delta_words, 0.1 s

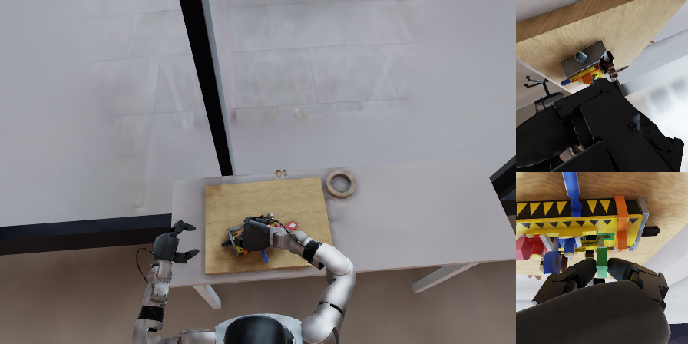R -54 1057 373, -23 83 51, -94 -6 -33, 11, tips -10 68 124, -10 87 122, -47 34 57. L -222 1020 341, 87 39 31, -14 -42 90, 55, tips 30 44 122, 32 109 127, 51 33 44. Camera 1173, -2 87 49, 100 2 0

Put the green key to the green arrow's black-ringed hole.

R left 4 near 1 tipleft 1 close 11t500500500i500500500 L right 0 open 5t500500500i500499500
